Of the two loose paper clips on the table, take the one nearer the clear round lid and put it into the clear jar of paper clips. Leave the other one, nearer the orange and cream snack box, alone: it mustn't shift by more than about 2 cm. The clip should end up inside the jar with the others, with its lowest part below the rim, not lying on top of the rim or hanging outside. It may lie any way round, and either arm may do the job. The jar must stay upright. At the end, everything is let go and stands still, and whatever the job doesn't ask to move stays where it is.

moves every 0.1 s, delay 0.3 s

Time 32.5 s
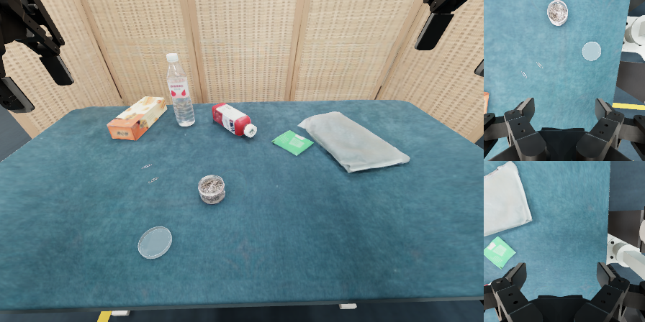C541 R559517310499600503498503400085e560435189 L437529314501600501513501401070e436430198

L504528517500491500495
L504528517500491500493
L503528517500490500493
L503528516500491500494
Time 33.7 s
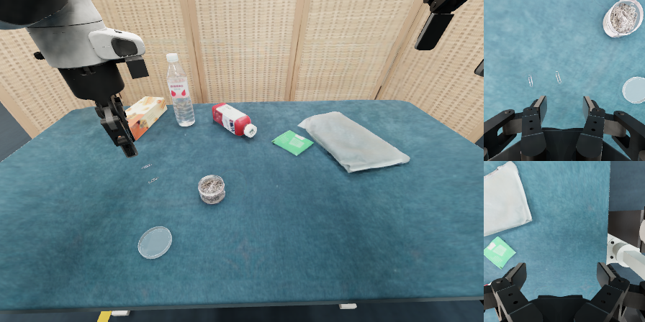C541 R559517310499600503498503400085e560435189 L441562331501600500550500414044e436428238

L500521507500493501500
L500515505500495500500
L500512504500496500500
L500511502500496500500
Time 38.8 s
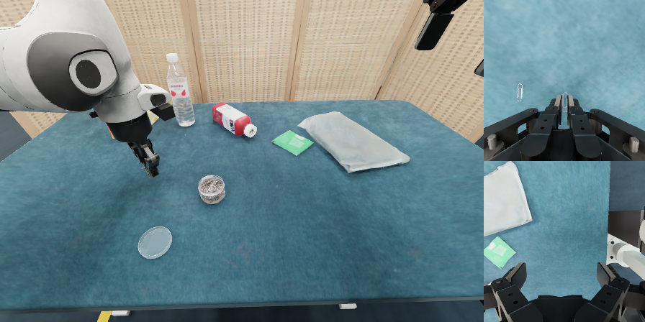C541 R559517310499600503498503400085e560435189 L445581335500600500571500429007e436435259

L526489490
L528492490
L532493490
L531494490
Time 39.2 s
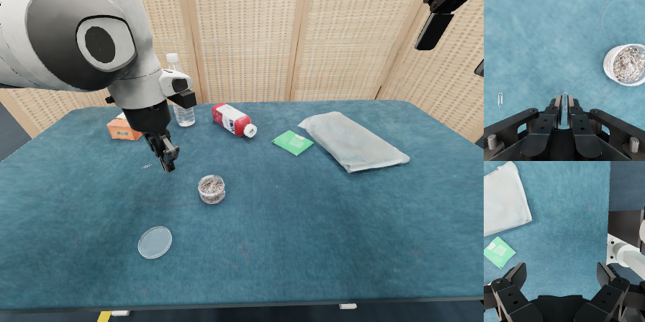C541 R559517310499600503498503400085e560435189 L458576331500600500571500429007e439431252

L528496491
L523499492
L521500493
L513500497
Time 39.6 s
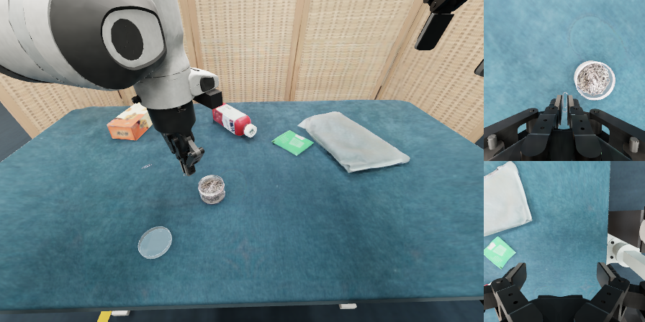C541 R559517310499600503498503400085e560435189 L472574326500600500571500429007e442431249

L509502499
L508504499
L510505498
L508503499
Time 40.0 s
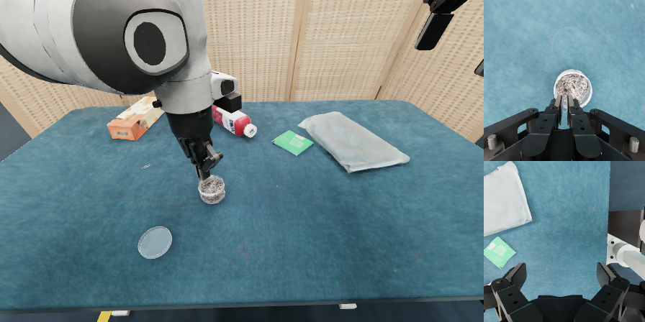C541 R559517310499600503498503400085e560435189 L479575324500600500571500429007e444431250

L503500501
L501502501
L501504501
L501506501
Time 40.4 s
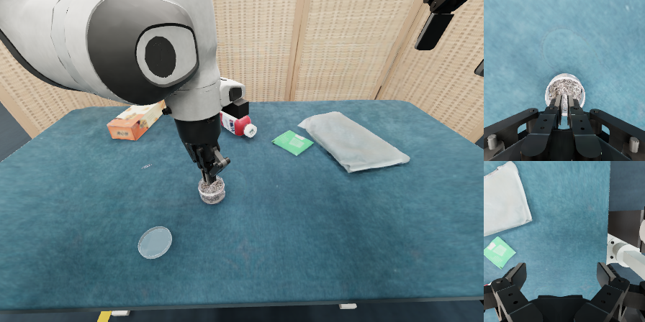C541 R559517310499600503498503400085e560435189 L482578323500600500571500430007e445432252

L500506502
L500502502
L500499502
L501497502
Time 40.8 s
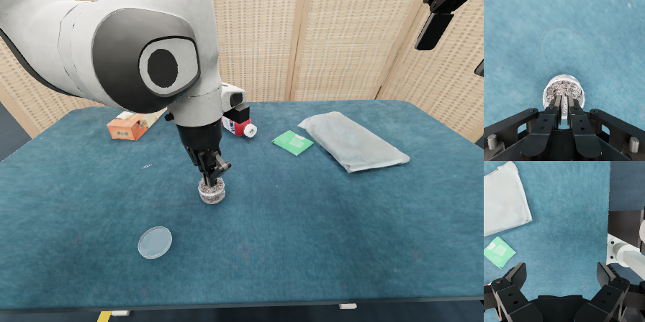C541 R559517310499600503498503400085e560435189 L482580323500600500571500429007e445433254

L500497501
hold
hold
hold
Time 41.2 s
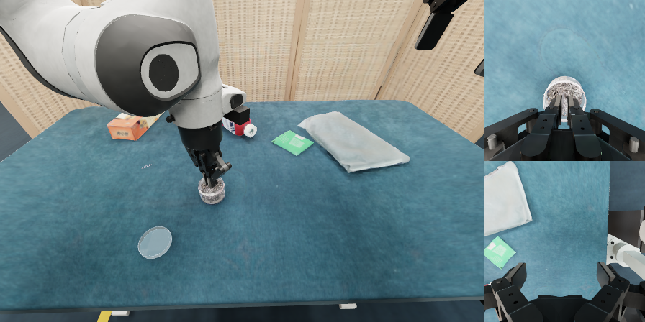C541 R559517310499600503498503400085e560435189 L482581323500600500571500430007e445433255

hold
hold
L500500500500500500514
L500500500500500500511
L500496500500500500513
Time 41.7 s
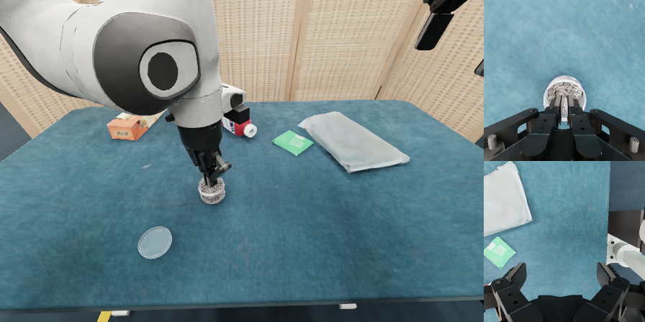C541 R559517310499600503498503400085e560435189 L482580323500600500571500430007e445433254

L500493500
L500482500499500500531
L501474499499500500530
L501464500500500500540
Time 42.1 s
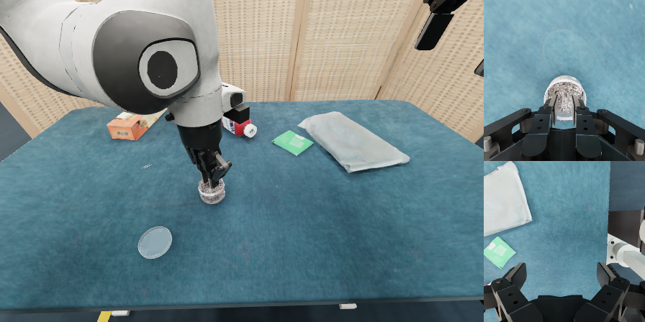C541 R559517310499600503498503400085e560435189 L482579323500600501571500430020e445432253

L500462500500500499540
L500468499499501499540
L500474499499501499535
L501488500500500500527
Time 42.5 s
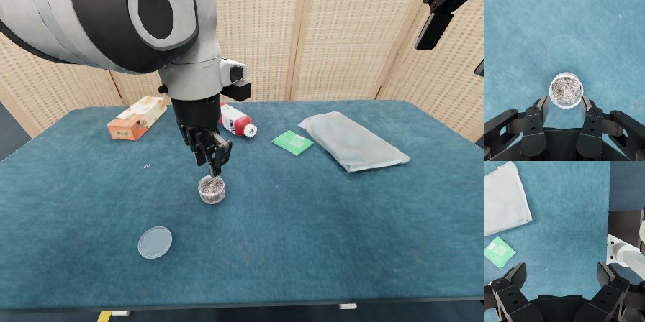C541 R559517310499600503498503400085e560435189 L482565323500600501571501430050e444429243

L501497499500500500518
L501503499499500500509
L500502501
hold
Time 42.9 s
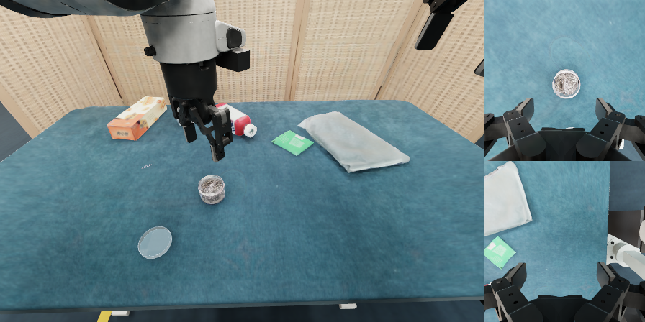C541 R559517310499600503498503400085e560435189 L482558323500600500571500429085e442427235

hold
hold
hold
hold
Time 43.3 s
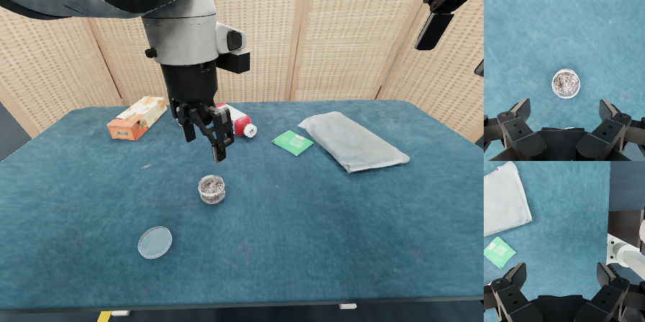C541 R559517310499600503498503400085e560435189 L482559323500600500571500430085e443428236

hold
hold
hold
hold
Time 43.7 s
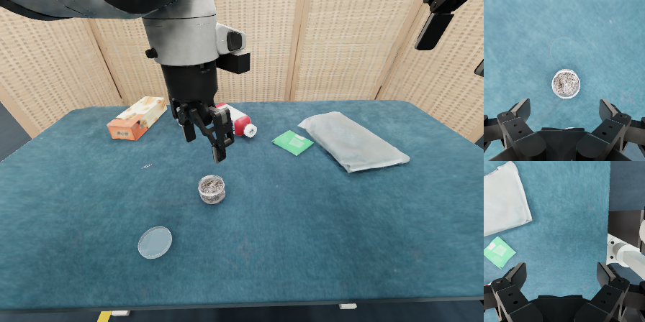C541 R559517310499600503498503400085e560435189 L482559323500600500571500429085e443428236

hold
hold
hold
hold
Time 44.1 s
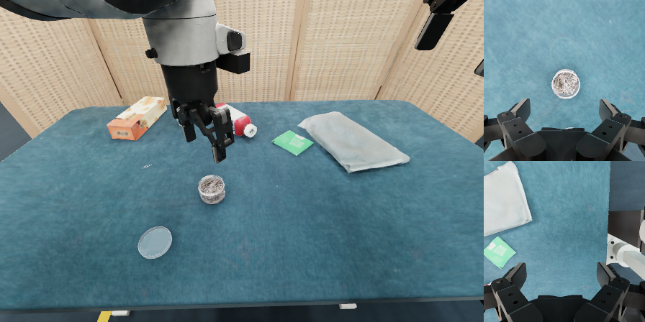C541 R559517310499600503498503400085e560435189 L482559323500600500571500429085e443428236

hold
hold
hold
hold
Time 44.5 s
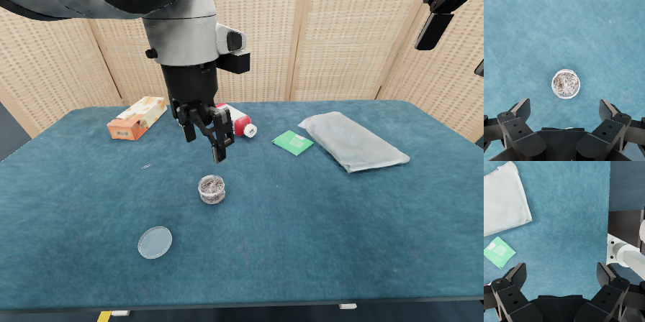C541 R559517310499600503498503400085e560435189 L482559323500600500571500429085e443428236

done
